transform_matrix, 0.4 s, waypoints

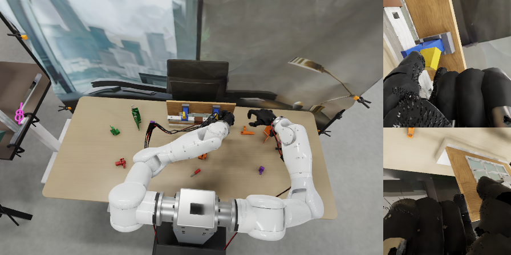R 531 -270 231, -6 69 -72, -100 -2 6, 28, tips -24 -132 204, -18 -165 198, -21 -125 110, -6 -125 109, 8 -117 98. L 517 -99 261, 55 43 -72, 65 -76 3, 27, tips -15 125 206, -5 160 198, -19 123 108, -9 124 93, 8 116 92. Camera -135 20 1262, 50 2 -86, 7 -100 2
right matrix: -0.031 -0.998 -0.057 0.531 -0.722 -0.017 0.691 -0.270 -0.691 0.062 -0.720 0.231; gripper: 0.028; thumb: -0.024 -0.132 0.204; index: -0.018 -0.165 0.198; middle: -0.021 -0.125 0.110; ring: -0.006 -0.125 0.109; little: 0.008 -0.117 0.098
left matrix: 0.533 0.646 0.546 0.517 0.483 -0.762 0.431 -0.099 0.694 0.034 -0.719 0.261; gripper: 0.027; thumb: -0.015 0.125 0.206; index: -0.005 0.160 0.198; middle: -0.019 0.123 0.108; ring: -0.009 0.124 0.093; little: 0.008 0.116 0.092

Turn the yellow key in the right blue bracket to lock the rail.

right matrix: -0.031 -0.998 -0.058 0.531 -0.723 -0.018 0.691 -0.270 -0.690 0.064 -0.721 0.231; gripper: 0.031; thumb: -0.023 -0.133 0.204; index: -0.018 -0.164 0.197
left matrix: 0.533 0.645 0.548 0.525 0.480 -0.763 0.432 -0.094 0.697 0.033 -0.716 0.253; gripper: 0.026
